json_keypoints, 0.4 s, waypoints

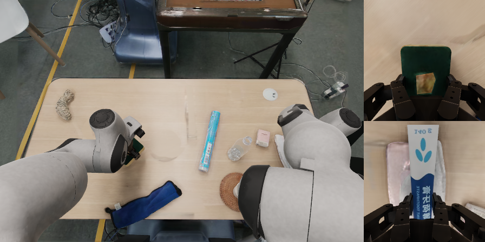R 492 -492 43, 0 1 -100, -10 99 1, 29. L 446 219 72, -2 1 -100, -61 -80 1, 56. Camera 236 -10 891, 40 1 -91, 4 -100 0
{"right": {"points": [492.9, -494.0, 162.8, 494.9, -516.6, 42.4, 489.9, -468.2, 43.1]}, "left": {"points": [448.8, 218.7, 192.3, 423.4, 189.3, 72.7, 469.2, 249.4, 72.0]}}

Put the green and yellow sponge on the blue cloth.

{"right": {"points": [499.7, -502.1, 160.7, 501.6, -516.9, 40.7, 498.5, -486.8, 40.7]}, "left": {"points": [397.2, 177.0, 204.6, 373.5, 154.4, 84.6, 419.9, 200.5, 84.6]}}
